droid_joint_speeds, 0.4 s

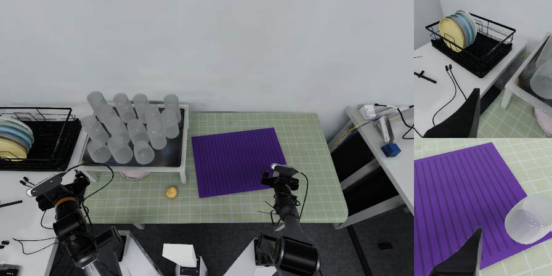R joints -14 69 -19 -1 -5 -1, 284 -371 132, 72 -15 -67, -21 -98 0, 95. L joints 35 28 -43 4 46 -8, 154 414 341, 70 55 -46, 62 -79 0, 91. Camera -114 -50 1084, 52 -1 -86, 2 -100 2

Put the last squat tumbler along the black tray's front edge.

[-0.18, 0.20, -0.01, 0.00, -0.17, -0.01, 0.04, 0.00, 0.00, 0.00, 0.00, 0.00, 0.00, 0.09]
